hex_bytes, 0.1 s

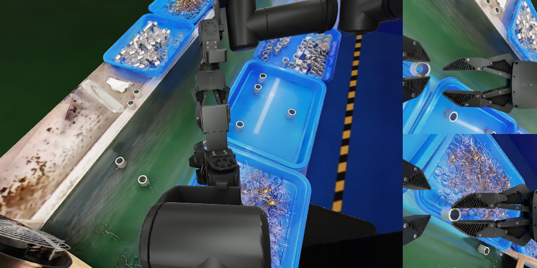R 25 497 318, 7 71 -70, -100 0 -9, 39. L 16 482 256, -8 71 70, 99 0 10, 23. Camera 596, 0 85 52, 100 0 0

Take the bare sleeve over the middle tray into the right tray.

8008008007F8803802A0881382580C7EE801810E0A
